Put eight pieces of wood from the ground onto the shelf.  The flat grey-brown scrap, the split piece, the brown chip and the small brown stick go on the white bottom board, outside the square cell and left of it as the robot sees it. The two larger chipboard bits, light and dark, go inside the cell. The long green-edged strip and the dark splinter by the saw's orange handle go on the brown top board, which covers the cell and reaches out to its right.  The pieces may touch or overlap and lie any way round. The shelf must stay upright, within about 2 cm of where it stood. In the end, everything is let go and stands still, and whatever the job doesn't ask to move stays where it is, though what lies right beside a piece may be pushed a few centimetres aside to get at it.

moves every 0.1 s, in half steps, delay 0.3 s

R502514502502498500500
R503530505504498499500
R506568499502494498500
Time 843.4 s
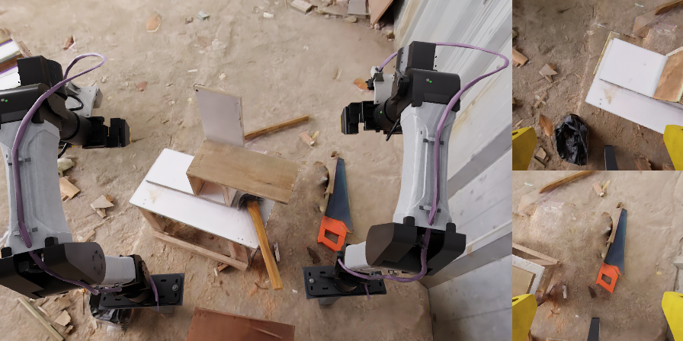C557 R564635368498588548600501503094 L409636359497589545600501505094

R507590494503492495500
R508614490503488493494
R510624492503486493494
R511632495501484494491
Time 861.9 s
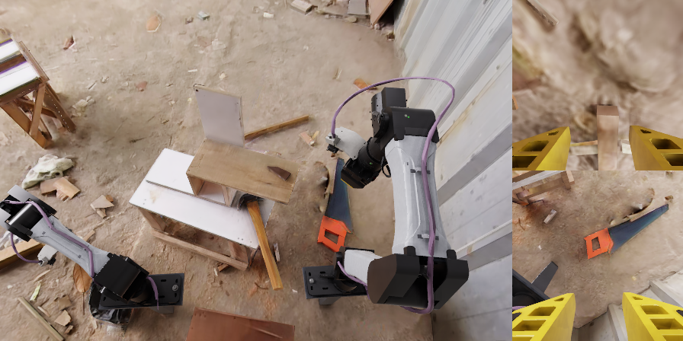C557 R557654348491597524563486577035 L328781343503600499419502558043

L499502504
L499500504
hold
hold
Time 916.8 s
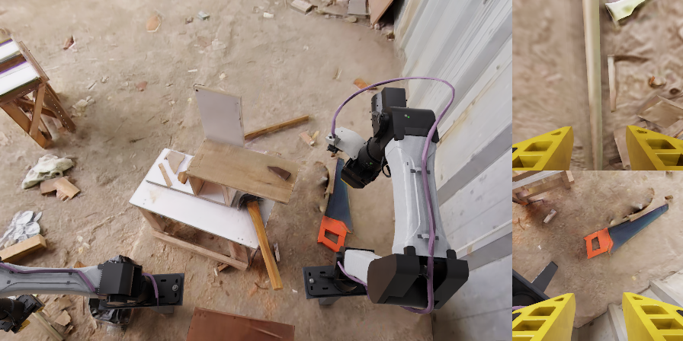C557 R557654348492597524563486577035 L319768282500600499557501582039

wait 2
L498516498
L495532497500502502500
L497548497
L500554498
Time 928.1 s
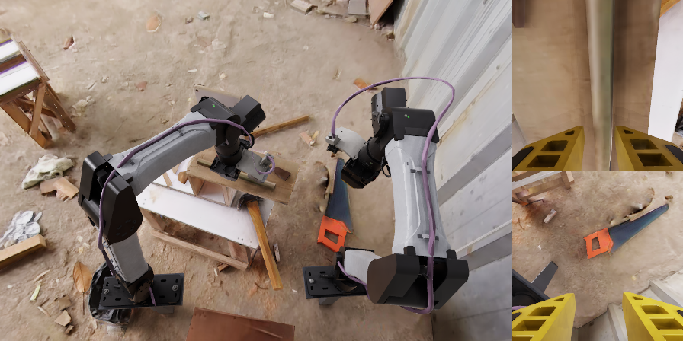C557 R557654348492597524563486577035 L483669359506598517462518409022

L351468495501462496500
L329488489497452497500
L330496491497448497500
L336502490497442495505
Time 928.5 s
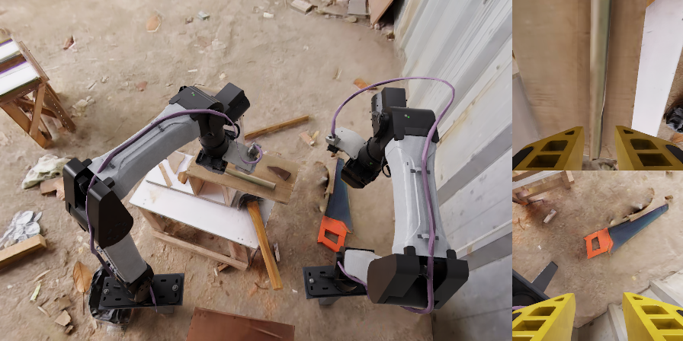C557 R557654348492597524563486577035 L468663360503598518475518405022

L340506491498440492505
L347512487500436492507
L352516488502434491500
L357526485504432491505
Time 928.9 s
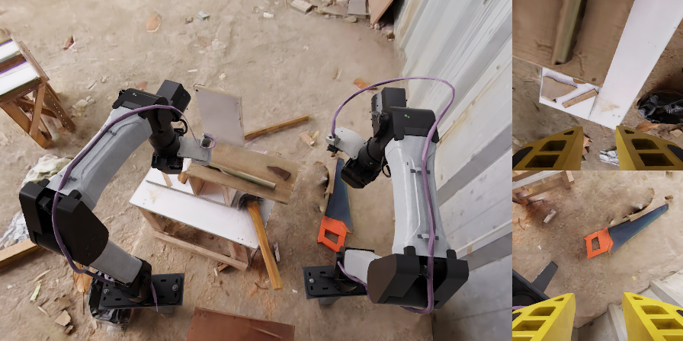C557 R557654348492597524563486577035 L439665360497599515509515402027

L359532485506430490500
L364540479508426492505
L368542480511424493500
L374552479511424493505
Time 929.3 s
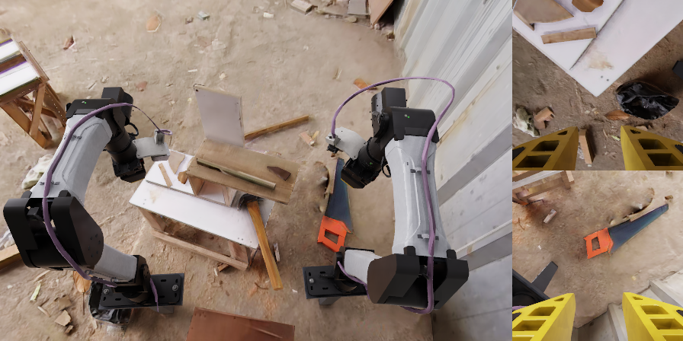C557 R557654348492597524563486577035 L412671357493599509547512413032

L374558479509422496500
L377572472509420494505
L378580468509418494500
L383584461509418496505
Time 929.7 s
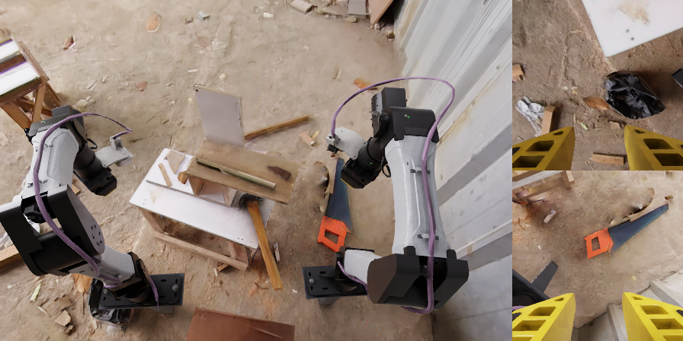C557 R557654348492597524563486577035 L389680350490599507580512441038

L386586460510418498500
L393592452512418499505
L398596447512418499500
L404600438513418501505
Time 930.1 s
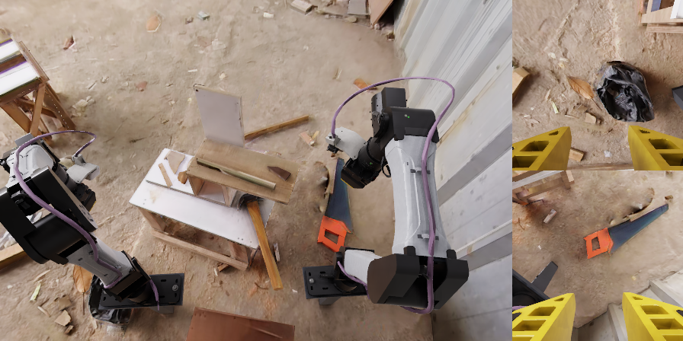C557 R557654348492597524563486577035 L371695341492600501598508481044

L409602434511418502500
L420608426511420502505
L426610418511422504500
L437614412511426504500
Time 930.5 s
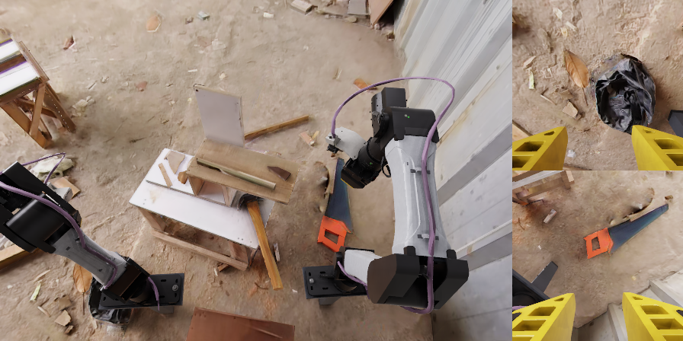C557 R557654348492597524563486577035 L357713329494600498597506525049

L442614408509428504500
L444616406509434504505
L445616404509438504505
L447616401507444505500
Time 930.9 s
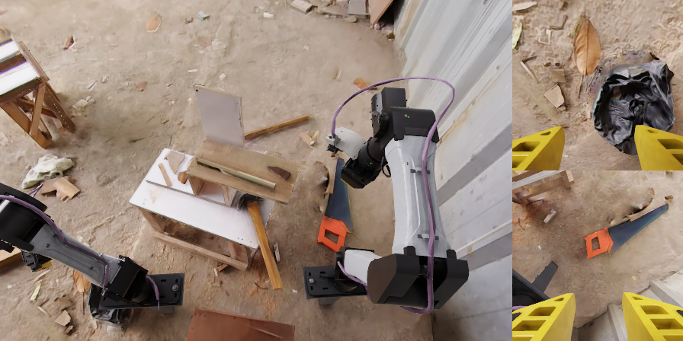C557 R557654348492597524563486577035 L349733312498600496579504561052

L439614401506450507500
L439600413506466509500
L447588422506478509500
L461562443506490507500
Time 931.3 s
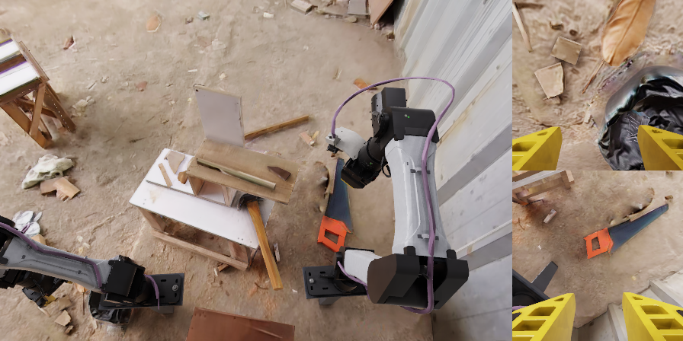C557 R557654348492597524563486577035 L345754294503600496555502583056

L468546460505498505500
L479524480505502503500
L486510493505504503500
L494502499504504501500
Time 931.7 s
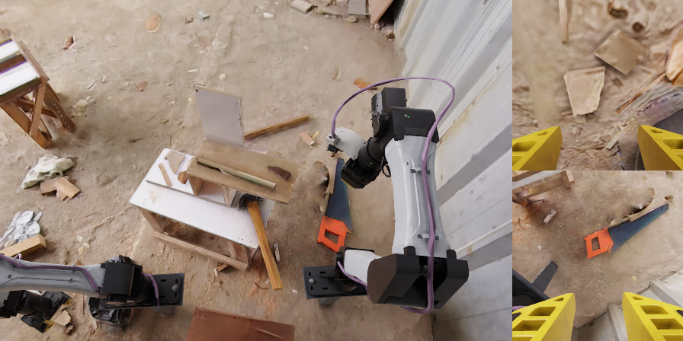C557 R557654348492597524563486577035 L340767283501600497545502589056

L496500501
hold
hold
hold
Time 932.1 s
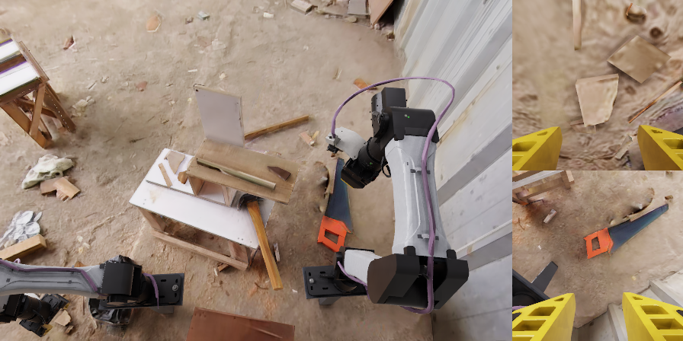C557 R557654348492597524563486577035 L338768282500600497545503589056

hold
hold
L504502501
L506502501
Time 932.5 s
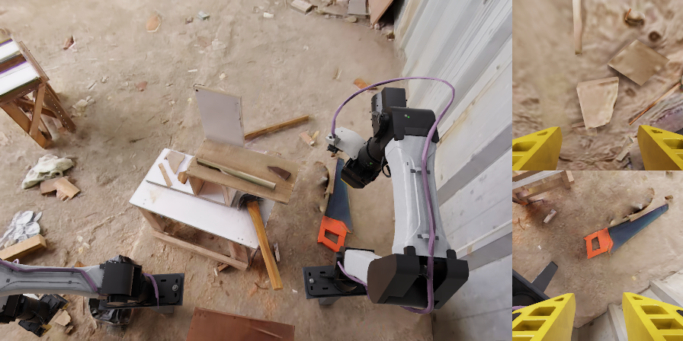C557 R557654348492597524563486577035 L337768282499600498546502589056

L504502501
hold
hold
hold
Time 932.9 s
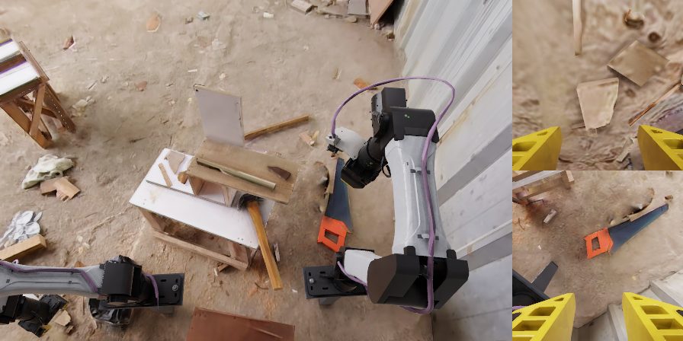C557 R557654348492597524563486577035 L338768282500600499546501589056

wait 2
L496516499500498500500
L491534498498496502500
L493548497
L498552498
